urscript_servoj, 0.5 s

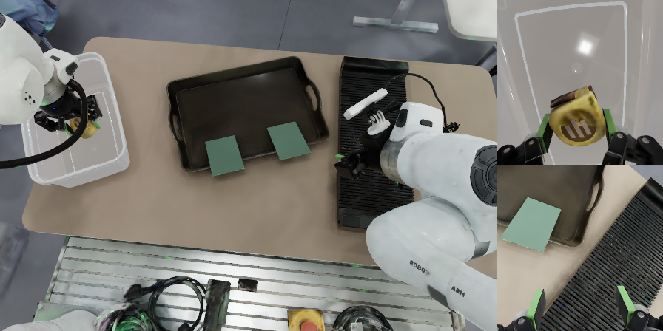R joints 20 -17 4 -157 1 173 -18, 471 -200 132, 50 21 -84, 63 -75 19, 84. L joints -3 3 9 -135 0 139 -19, 502 468 31, 0 0 -100, 46 -89 0, 63. Camera 149 2 762, 37 4 -93, 11 -99 0
servoj([0.3506, -0.2912, 0.0776, -2.7396, 0.0252, 3.0246, -0.3080]) # right
rq_move(1) # right
servoj([-0.0483, 0.0538, 0.1656, -2.3551, -0.0015, 2.4188, -0.3245]) # left
rq_move(63) # left

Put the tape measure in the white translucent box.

servoj([0.3440, -0.2868, 0.0906, -2.7196, 0.0425, 2.9875, -0.2449]) # right
servoj([-0.0483, 0.0540, 0.1655, -2.3552, -0.0014, 2.4195, -0.3162]) # left
rq_move(19) # left
